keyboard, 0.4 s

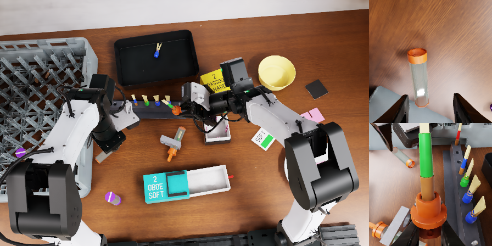R -17 787 338, -88 47 -1, -1 -2 100, 20. L -221 838 263, -3 100 -7, 68 -3 -73, 39. Camera 915, -1 93 36, 100 1 0

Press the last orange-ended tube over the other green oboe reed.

R> x4 L> a4 f12 s5 k2 j1
